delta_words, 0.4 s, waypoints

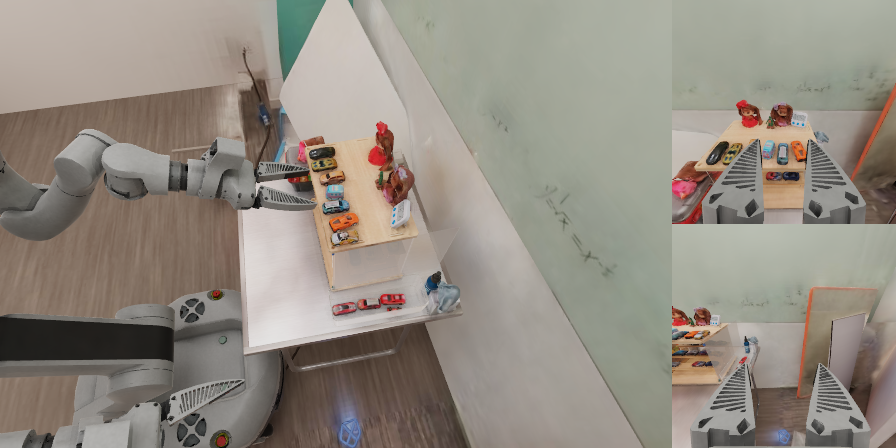R -153 650 26, 92 37 16, 18 -1 -98, 119. L -64 611 470, 90 39 19, 21 -1 -98, 81. Camera 963, 0 85 53, 100 0 0

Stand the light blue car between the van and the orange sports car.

L left 21 up 22 near 2 tipaway 1 tipright 3 open 8
